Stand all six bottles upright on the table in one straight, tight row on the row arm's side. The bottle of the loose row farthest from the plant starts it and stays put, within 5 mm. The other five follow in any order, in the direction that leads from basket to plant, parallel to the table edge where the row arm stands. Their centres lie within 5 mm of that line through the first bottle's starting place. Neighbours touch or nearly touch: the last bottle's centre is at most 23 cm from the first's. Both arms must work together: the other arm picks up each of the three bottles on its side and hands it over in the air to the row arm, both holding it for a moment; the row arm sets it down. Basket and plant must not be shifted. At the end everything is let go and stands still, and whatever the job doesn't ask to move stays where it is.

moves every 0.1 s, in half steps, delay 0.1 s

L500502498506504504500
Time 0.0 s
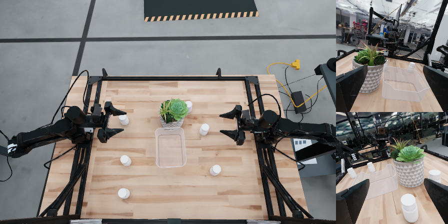C566 R556719334401511510512523597080 L450711333600497499499481402080

L500504496512508509500
L499506484521518517500
L497514476529526525500
L496520464538534532500
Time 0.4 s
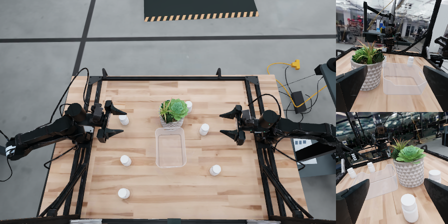C566 R556719334401511510512523597080 L450712330599509489490493401080

L494526458544538538500
L494528454550540541482
L494528452552542541482
L494530452550542543488
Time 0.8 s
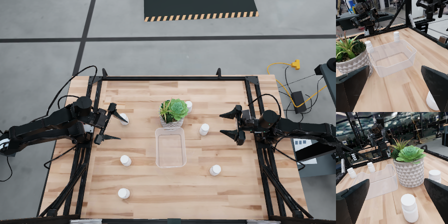C566 R556719334401511510512523597080 L449716323589537473465516407069

L492530454550542543500
L490528451550544541500
L492530452552542541500
L492532454552542543500
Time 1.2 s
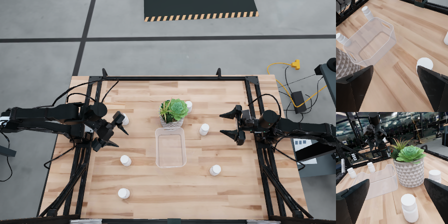C566 R556719334401511510512523597080 L448722312559575470430529435063

L492532454550542543500
L492532458550542541500
L492532458550542541500
L492534464550540541500
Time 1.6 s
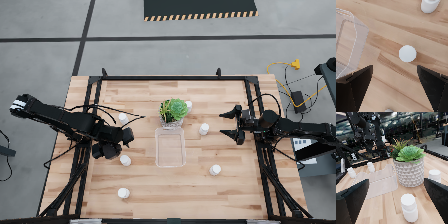C566 R556719334401511510512523597080 L447729303526596488408522469063

L492534464546538540500
L495532474538532532500
L497528482533526526500
L498524492523518517500
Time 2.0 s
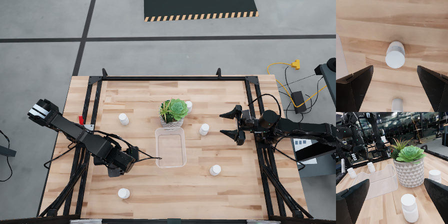C566 R556719334401511510512523597080 L446735297505599510400506493063

L498520498513512513500
L498510502506506506500
hold
hold
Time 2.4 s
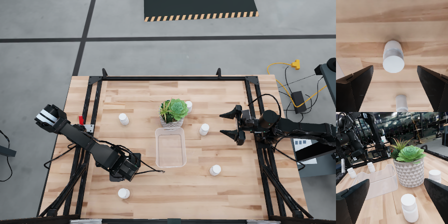C566 R556719334401511510512523597080 L446738296499598518400499501063

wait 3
L502512504
L504526508498500498500
L501538510
L501544510498500498500
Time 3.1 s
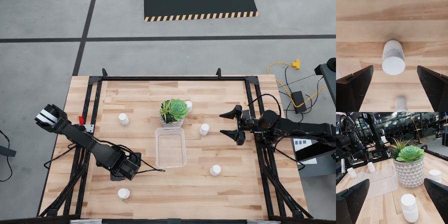C566 R556719334401511510512523597080 L446742297499598518400499501063

L500536506
L500526504
L500512500500500500464
L500504500498500500464
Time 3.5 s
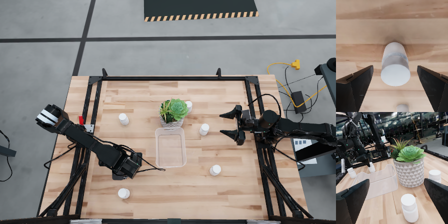C566 R556719334401511510512523597080 L446748299500599517400500501057

L500502500498500500475
L500502500500502500490
L500500500500502500490
L498500498500500500490
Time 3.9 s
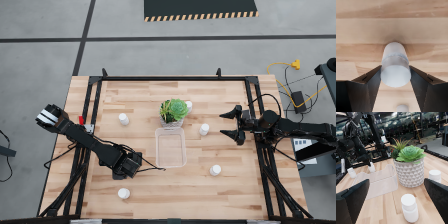C566 R556719334401511510512523597080 L446748299500599517400500501037

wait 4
L500484498
L500468498
L503456484
L504450470
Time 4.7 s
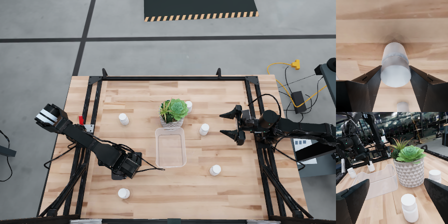C566 R556719334401511510512523597080 L446744298500599517400500501037

L505468440502500500490
L504486418
L504506416
L506514424500498500490
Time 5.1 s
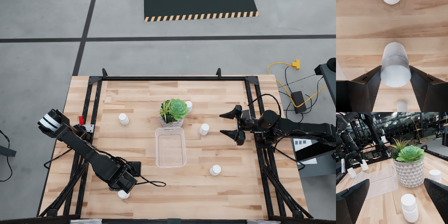C566 R556719334401511510512523597080 L447739283500598518400500501037

L505518450
L502516468
L501510486
L502502496
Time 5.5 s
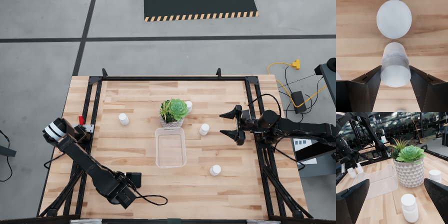C566 R556719334401511510512523597080 L447743276500598519400499501037

hold
hold
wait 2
L502506492
L503512486
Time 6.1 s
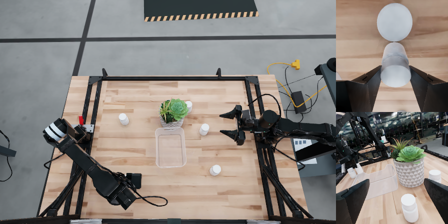C566 R556719334401511510512523597080 L447743276500598519400500501037

L501518484498500500490
L503522484
L501520488
L500514494
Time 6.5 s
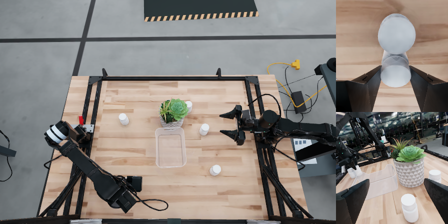C566 R556719334401511510512523597080 L448747273500598518400500501037

L500508500498500500518
L500504500498498500518
L500502500500500500514
hold
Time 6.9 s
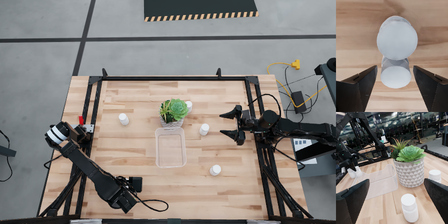C566 R556719334401511510512523597080 L448748273500599517400500501053

hold
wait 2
L500484502
L500468504
L497452526
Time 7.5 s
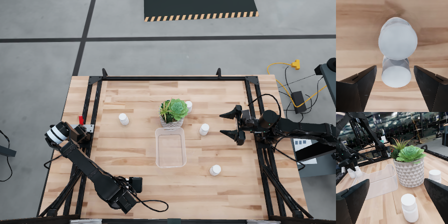C566 R556719334401511510512523597080 L448746272500599517400500501053

L494446546
L490452580500500500509
L485464607502500500509
L484476625502500500506
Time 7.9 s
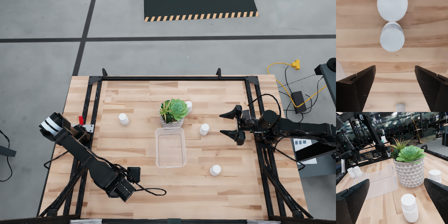C566 R556719334401511510512523597080 L446736284500599517400500500058

L483484631
L481492633502500498500
L481496635
L479502633
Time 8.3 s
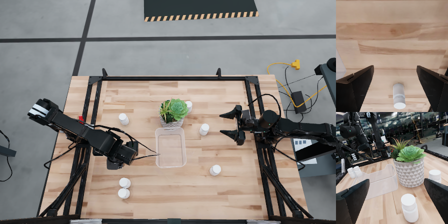C566 R556719334401511510512523597080 L443732313501599517400501500061

L481506633
L482510627502502500500
L484510623
L487514601
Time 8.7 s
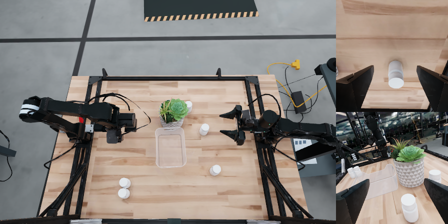C566 R556719334401511510512523597080 L439734339501599517400501500061

L490516584502500498500
L494518548
L497520528
L499514510
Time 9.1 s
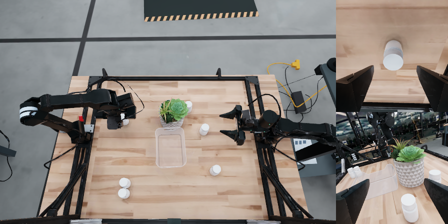C566 R556719334401511510512523597080 L438737350502598517400502501061

L498506504
hold
hold
hold
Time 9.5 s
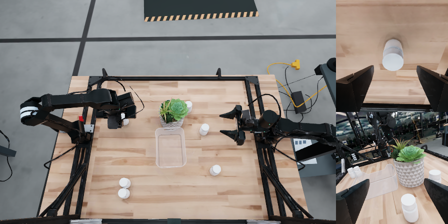C566 R556719334401511510512523597080 L438738351502598517400502500061

hold
L502514502
L506526504498500502500
L508540504
L506544506
L502538506
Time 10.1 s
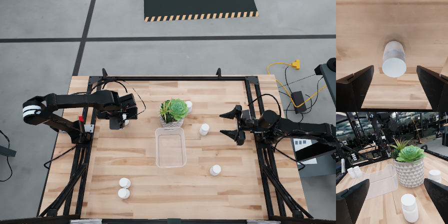C566 R556719334401511510512523597080 L439743352501599516400501500061

L500526504
L500512502500500502465
L500504502500500500465
L500500502500500500476
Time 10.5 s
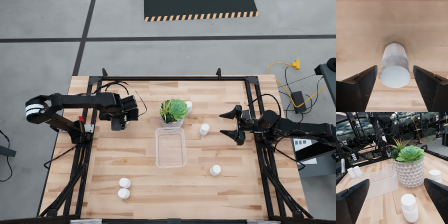C566 R556719334401511510512523597080 L439748353501599516400501500038

L500500500502502500489
L502500500502500500490
L500500500500500500490
hold
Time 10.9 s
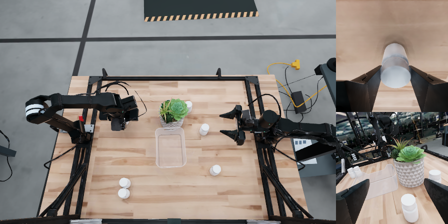C566 R556719334401511510512523597080 L439748352501599517400501501037

hold
hold
hold
R503504488502496496500 L502486498
R505506476506492492500 L502470494
